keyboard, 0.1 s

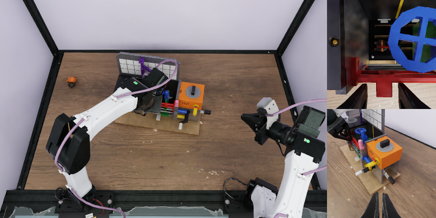R 272 712 394, -64 39 67, 72 -2 70, 2. L -49 828 515, 6 90 42, 99 1 -16, 32. Camera 979, 1 86 51, 100 -1 0

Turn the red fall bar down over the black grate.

R> x1 L> r1
